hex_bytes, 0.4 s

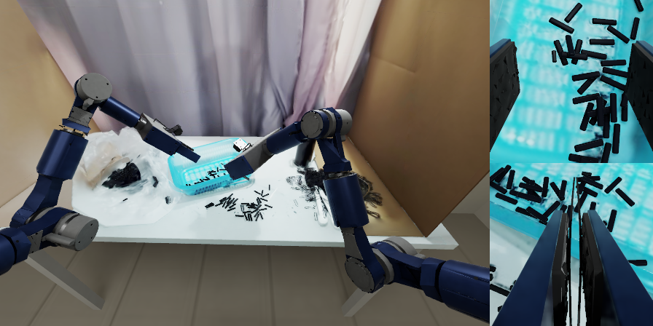R -40 409 475, -54 71 45, 63 0 77, 5. L -173 416 544, 60 76 24, 54 -17 -83, 49. Base. Head 0 40. Camera 522, 0 64 77, 100 0 0

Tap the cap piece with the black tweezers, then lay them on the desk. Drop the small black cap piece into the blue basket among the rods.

74A7FD7397EA803815FFF8188137B28287FC7EA6BF800800800800800
